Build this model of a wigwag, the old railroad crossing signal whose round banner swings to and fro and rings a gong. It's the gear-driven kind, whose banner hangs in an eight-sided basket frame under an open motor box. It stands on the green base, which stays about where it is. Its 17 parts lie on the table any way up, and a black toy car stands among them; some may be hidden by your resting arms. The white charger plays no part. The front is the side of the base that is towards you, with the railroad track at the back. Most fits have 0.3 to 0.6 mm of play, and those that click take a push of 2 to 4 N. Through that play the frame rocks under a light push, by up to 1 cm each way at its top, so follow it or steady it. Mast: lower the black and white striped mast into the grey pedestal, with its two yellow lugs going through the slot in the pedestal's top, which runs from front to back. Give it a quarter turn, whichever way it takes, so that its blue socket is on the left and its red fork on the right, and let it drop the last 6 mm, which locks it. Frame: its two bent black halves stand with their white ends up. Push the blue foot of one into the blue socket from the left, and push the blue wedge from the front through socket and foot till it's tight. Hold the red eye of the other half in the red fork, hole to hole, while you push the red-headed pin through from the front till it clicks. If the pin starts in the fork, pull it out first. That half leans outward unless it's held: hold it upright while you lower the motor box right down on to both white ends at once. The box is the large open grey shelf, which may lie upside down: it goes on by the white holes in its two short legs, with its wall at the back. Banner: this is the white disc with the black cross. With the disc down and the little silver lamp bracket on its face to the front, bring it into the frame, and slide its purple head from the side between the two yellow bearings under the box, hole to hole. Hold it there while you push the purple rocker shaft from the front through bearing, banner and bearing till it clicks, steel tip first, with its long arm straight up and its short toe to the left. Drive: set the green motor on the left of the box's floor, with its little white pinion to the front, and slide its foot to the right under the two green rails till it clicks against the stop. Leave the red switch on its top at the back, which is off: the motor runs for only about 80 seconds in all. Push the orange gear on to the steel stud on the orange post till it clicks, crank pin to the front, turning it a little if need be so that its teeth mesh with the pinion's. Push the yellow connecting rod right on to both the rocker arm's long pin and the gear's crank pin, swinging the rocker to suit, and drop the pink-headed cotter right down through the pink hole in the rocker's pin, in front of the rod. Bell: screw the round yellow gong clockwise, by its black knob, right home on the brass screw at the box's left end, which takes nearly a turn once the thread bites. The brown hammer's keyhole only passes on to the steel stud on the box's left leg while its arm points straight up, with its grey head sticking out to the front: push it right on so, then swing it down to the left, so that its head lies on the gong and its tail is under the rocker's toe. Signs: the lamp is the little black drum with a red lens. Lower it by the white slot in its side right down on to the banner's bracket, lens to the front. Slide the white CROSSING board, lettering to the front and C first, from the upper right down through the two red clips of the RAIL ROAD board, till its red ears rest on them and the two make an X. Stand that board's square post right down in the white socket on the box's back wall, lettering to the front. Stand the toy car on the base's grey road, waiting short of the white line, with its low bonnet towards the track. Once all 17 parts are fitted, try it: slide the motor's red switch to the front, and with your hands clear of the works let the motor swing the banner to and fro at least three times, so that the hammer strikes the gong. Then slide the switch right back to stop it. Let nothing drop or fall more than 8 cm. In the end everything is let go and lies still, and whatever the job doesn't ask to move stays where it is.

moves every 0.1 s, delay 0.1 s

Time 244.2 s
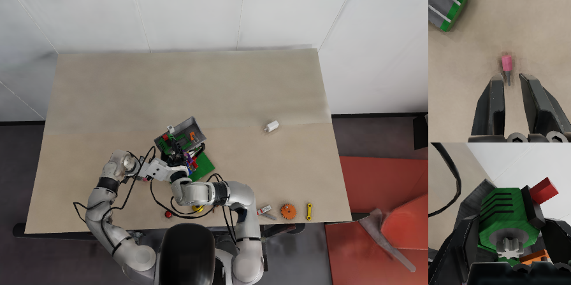C567 R467704334468527591557429542052e523700292 L437762324516598494467500405015e424704282

R498506498
R500504499
R501504500
R501504500
R501504500
